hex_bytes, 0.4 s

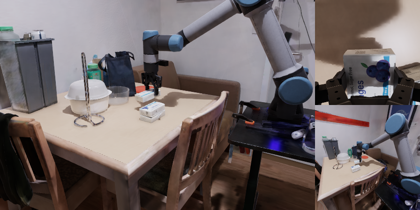R -30 356 1199, 1 100 -1, 66 -1 -75, 60. Camera 446, 0 34 94, 100 0 0

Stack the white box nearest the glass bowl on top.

7DA82C7FF8047F07DA4C6
